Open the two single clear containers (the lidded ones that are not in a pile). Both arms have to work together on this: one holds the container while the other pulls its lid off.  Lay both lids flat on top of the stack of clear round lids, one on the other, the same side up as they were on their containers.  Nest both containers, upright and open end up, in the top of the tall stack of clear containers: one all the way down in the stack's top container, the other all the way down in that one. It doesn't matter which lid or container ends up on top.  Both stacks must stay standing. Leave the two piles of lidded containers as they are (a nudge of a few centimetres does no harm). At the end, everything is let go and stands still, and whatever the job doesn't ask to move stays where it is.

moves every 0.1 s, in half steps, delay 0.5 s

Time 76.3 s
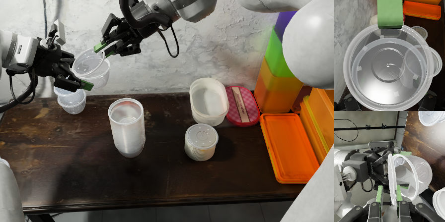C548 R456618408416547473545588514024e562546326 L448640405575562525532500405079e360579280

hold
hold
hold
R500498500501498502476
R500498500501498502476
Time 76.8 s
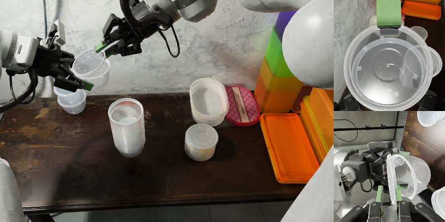C548 R457619408416547473545588514024e562546326 L448640405575562525532500405079e360579280

R500498500499498503480
R500498500498498501490
hold
hold
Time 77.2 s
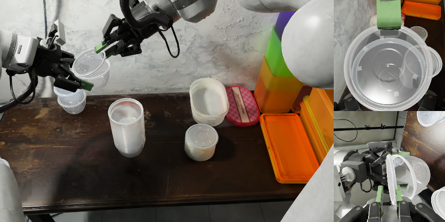C548 R457619408416547473545588514021e562546326 L448640405575562525532500405079e360579280

hold
hold
hold
hold
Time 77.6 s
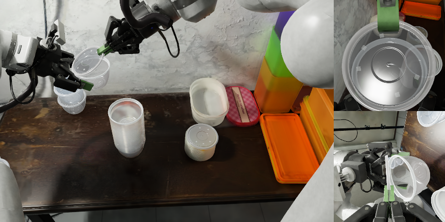C548 R457619408416547473545588514004e562547326 L447640405575562525532500405079e360579280

hold
hold
R501496497
R502488499
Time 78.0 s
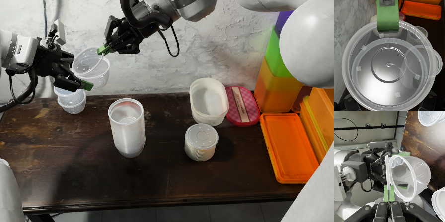C548 R456618408416547472545588514004e562547326 L447640405575562525532500405079e360579280

R504478499
R513464501
R523454504
R548452507
R568454509
R586466494
R595480475500506500497
R579490466
R577508446
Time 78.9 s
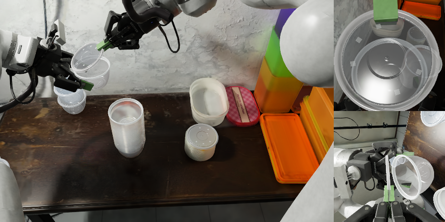C548 R458614409416547471544588515004e563546326 L448640405575562525532500405079e360579280

R577520433
R579528428502504499497
R584538430 L502500499
R588544435 L501500497500502500490
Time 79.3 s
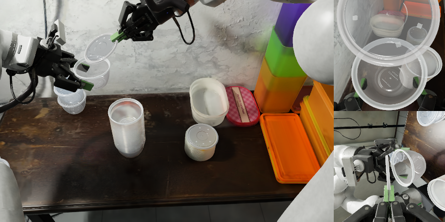C548 R469610411416547472545588514004e567545323 L448640405575562525532500405079e360579280

R588548439504504500497 L503502497
R587554444504504500497 L513504490500510500490
R585556449504504500497 L523504482500516500490
R584558451505504502497 L530506479502522499490
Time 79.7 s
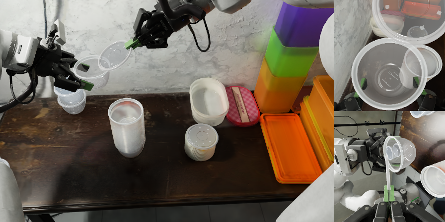C548 R479614404417547472546588512004e572543317 L448640405575562525532500405079e360579280

R584560456505506502497 L538506476504528499490
R582562457505504502497 L543506474503532497490
R581562459506504500497 L546506471503536497490
R580562462506504500497 L548504470504538494490
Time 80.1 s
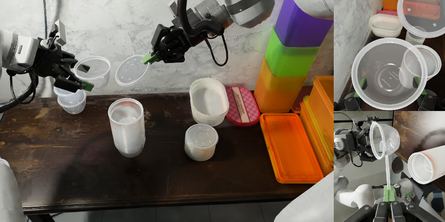C548 R490622398417548473547588512004e577542312 L449640404575562522529499404079e360579281

R577562467506504500497 L550502469504538494490
R576564470504504500497 L550502469504538494490
R575566472505504502497 L548500470503536492490
R575568477504504500497 L546500471503536492490
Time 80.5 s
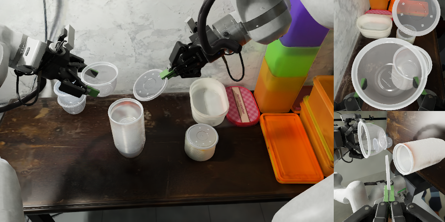C548 R502631394416548474547588511004e579542309 L455642399576564512517498401079e359579285

R574572479 L543500472503534492490
R572576486 L534498478505530491490
R570580492504502500497 L528498483505524491490
R569582496 L521496487503520492490
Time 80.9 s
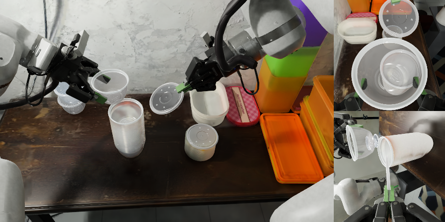C548 R513641391416549476548587511004e581542309 L462644394577564498499498400079e358580292

R565584502 L512496493503514492490
R561580506503502501497 L506494498503510492490
R554572511 L502494499503506492490
R540556514 L500494500503506492490
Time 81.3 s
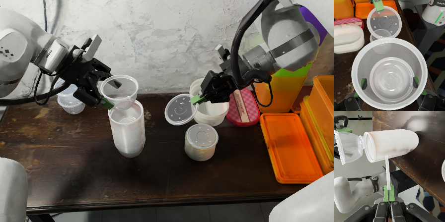C548 R523650390416549478548587511004e581542313 L468645390576564488485498401079e358581298

R530546516 L500494500503504492490
R519540516 L500494500503504492490
R514534514 L502494499502504495490
R511530513 L502494499
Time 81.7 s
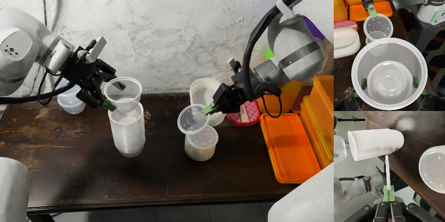C548 R532662390416550479548587510004e579544320 L470645390576564485482498402079e357582301

R510526513 L502494499
R510522513
R507516512
R504514509503504503497
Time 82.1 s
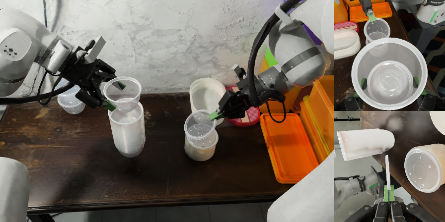C548 R536668392416550478549587510004e578546327 L470645390577562484480499402079e357583301

R501516508505504502497
R500514506505504502497
R500512506505504502497
R500508506
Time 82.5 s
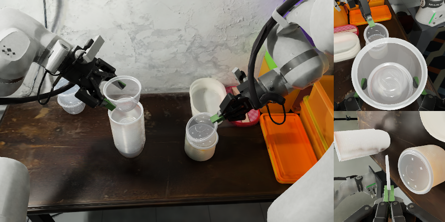C548 R538672393416550477549587510004e576547331 L470644389578561484479500402079e356584301

R501506508
R501504508505504502497
R501504508505504502497
R500504506
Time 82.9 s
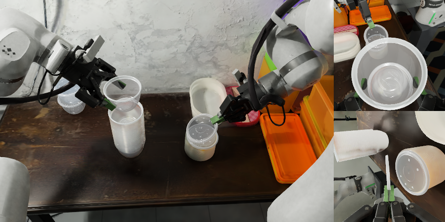C548 R538673393416550477549587510004e576548333 L470644389578561484479500402079e356585301

R501504502
hold
hold
hold
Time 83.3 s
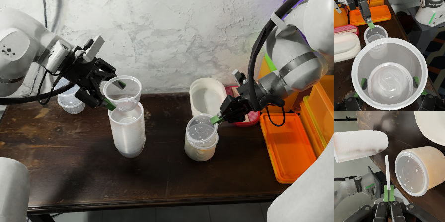C548 R538673393416549478548587511004e576548334 L470644389578561484479500402079e356585301

hold
hold
hold
hold
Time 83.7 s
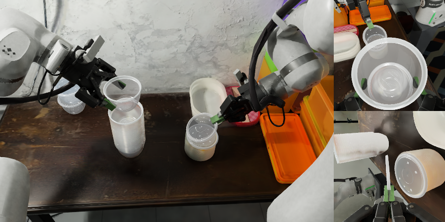C548 R538674394415549480548587511004e576548334 L470644389577561484479500402079e356584301

hold
hold
hold
hold
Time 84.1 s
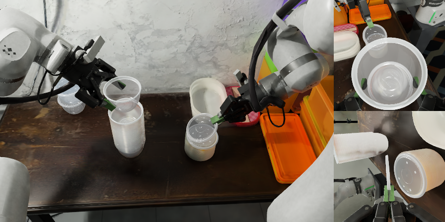C548 R538674394415549480548587511004e576548334 L470644390577562484479500402079e356584301

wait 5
R502502499 L500508500
R504508500 L500514500
R506514500 L498526501
R506520500 L498536501
R504522500 L498538501
R503522501 L503538501
R503524501 L507534501
R503524501 L509534501
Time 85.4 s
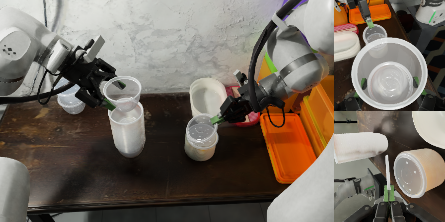C548 R538674394415550480548587511004e576548334 L470645389577562484479500402079e356584301

R503522503 L510532503506502498490
R501520504 L510532503506500498490
R501518504 L510532503506500498490
R501516504 L510526503506500498490
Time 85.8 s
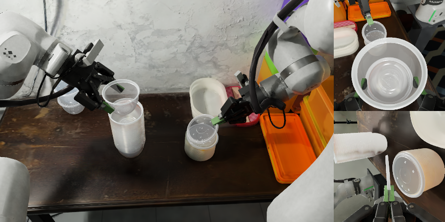C548 R539675393415549481548587512004e576548334 L468648389577562483480497402079e356584301

R501516504 L509522501506502498490
R501514504 L510518503506502498490
R502510506 L510516503506500498490
R500506506 L508516503
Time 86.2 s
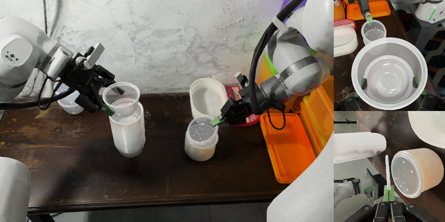C548 R539676393415549481548587512004e576549335 L468651389577562483480497402079e356585302

R500500506 L508514503
R500496504 L507514501
R500494500 L506508500
R499494498 L504504499
